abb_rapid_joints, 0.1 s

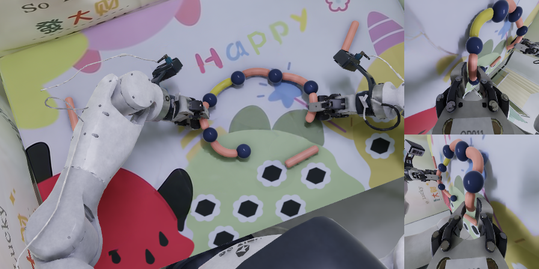R joints -18 -7 -25 -91 44 -21 34, 367 -308 43, 37 72 -59, -7 -61 -79, 20. L joints 29 -84 -6 -45 -27 6 -62, 443 -60 51, -20 -62 -76, -14 -75 64, 19. Camera 136 64 1282, 21 -8 -97, -37 -93 0
T_ROB_R: MoveAbsJ [-18.1,-7.0,-25.3,-91.1,44.2,-20.8,33.6], vmax, fine, tool0;
T_ROB_R: g_MoveTo 20.5;
T_ROB_L: MoveAbsJ [28.8,-83.8,-6.5,-45.4,-27.1,6.2,-61.9], vmax, fine, tool0;
T_ROB_L: g_MoveTo 19.1;

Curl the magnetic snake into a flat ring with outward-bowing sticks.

T_ROB_R: MoveAbsJ [-19.1,-9.4,-25.7,-86.4,46.9,-25.9,37.0], vmax, fine, tool0;
T_ROB_R: g_MoveTo 5.2;
T_ROB_L: MoveAbsJ [33.6,-81.3,-10.1,-46.8,-30.0,2.2,-56.4], vmax, fine, tool0;
T_ROB_L: g_MoveTo 5.5;
